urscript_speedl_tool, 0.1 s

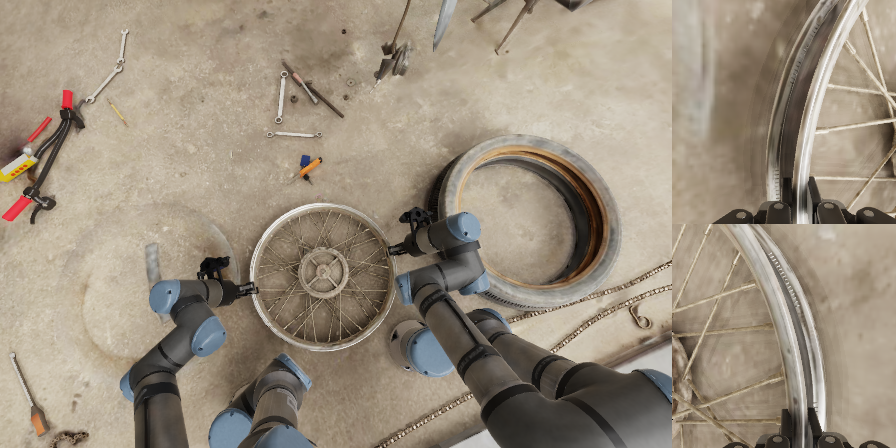R 178 994 201, -43 90 -3, 87 43 24, 13. L -259 995 80, 41 91 11, 87 -42 24, 13. Camera 1051, 0 96 29, 100 0 0

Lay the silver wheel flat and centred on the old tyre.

speedl(in_tool([-0.002, -0.020, -0.041, 0.00, 0.00, 0.00]), a=5) # right
rq_move(255) # right
speedl(in_tool([-0.002, 0.033, -0.034, 0.00, 0.00, 0.00]), a=5) # left
rq_move(255) # left
